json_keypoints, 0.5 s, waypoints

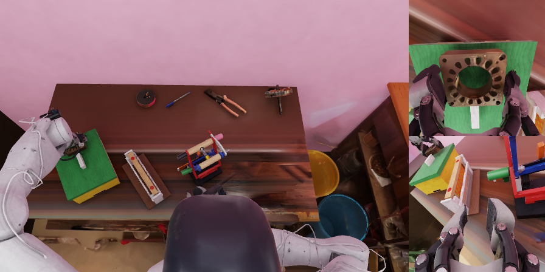R 341 42 127, 72 67 -17, 56 -72 -41, 28. L 536 500 122, 31 16 -94, 47 -88 0, 83. Camera 78 14 1111, 45 -2 -90, -1 -100 1
{"right": {"points": [253.8, -38.2, 147.1, 327.3, 59.1, 136.5, 354.2, 24.8, 116.7]}, "left": {"points": [498.6, 480.1, 234.5, 560.5, 454.4, 122.4, 511.6, 545.2, 122.0]}}

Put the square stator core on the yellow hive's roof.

{"right": {"points": [253.8, -38.0, 147.3, 327.2, 59.3, 136.8, 354.2, 24.9, 116.9]}, "left": {"points": [497.2, 481.8, 221.4, 549.1, 473.7, 109.1, 519.5, 528.5, 108.7]}}
